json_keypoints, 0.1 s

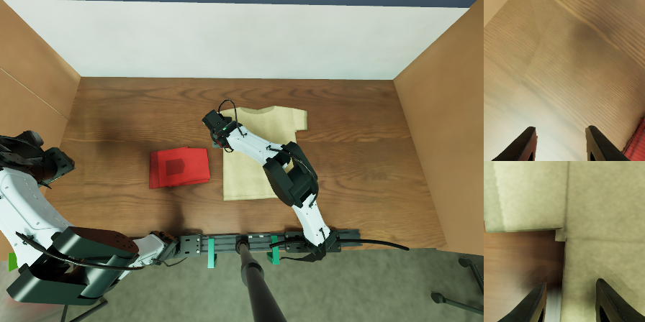R 417 67 19, 34 11 -94, 0 -99 -11, 32. L 250 525 232, 39 28 -88, 59 -81 1, 33. Camera 65 30 785, 32 -4 -95, -3 -100 4
{"right": {"points": [376.2, 53.9, 131.0, 416.6, 92.3, 21.6, 416.8, 41.0, 15.9]}, "left": {"points": [202.2, 492.1, 337.4, 265.1, 503.9, 232.5, 234.0, 546.7, 232.1]}}

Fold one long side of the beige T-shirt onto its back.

{"right": {"points": [374.2, 54.3, 129.9, 414.5, 76.8, 18.7, 414.6, 56.9, 16.5]}, "left": {"points": [202.1, 492.2, 337.4, 265.1, 503.9, 232.6, 234.1, 546.9, 232.1]}}
